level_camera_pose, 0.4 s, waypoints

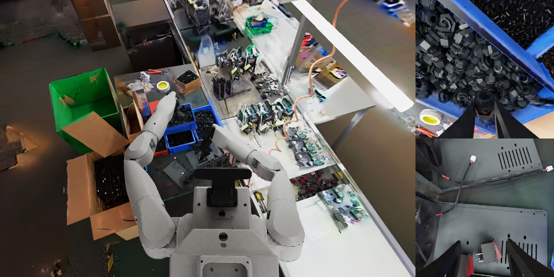R -87 1390 776, -45 82 -35, -56 5 83, 49. L -253 1264 1012, -11 98 17, -60 7 -79, 21. Camera 1475, -2 84 55, 100 2 0
R478847444455582465444505583049 L437816503489598517440507421021

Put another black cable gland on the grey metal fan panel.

R479844444456582465445506583050 L437816503489598517440507421000
